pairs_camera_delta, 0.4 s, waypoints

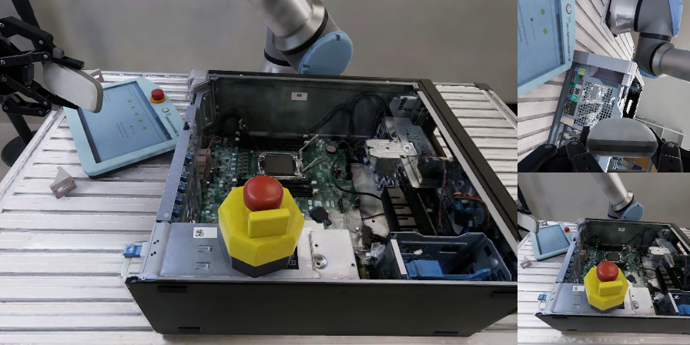R -287 -137 497, 93 21 30, 34 -81 -48, 62. Camera 480, 5 -69 -73

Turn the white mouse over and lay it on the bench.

position x=-10 y=+96 z=-28 rotation rx=+40.5 ry=+17.6 rz=+17.6 grip=-41
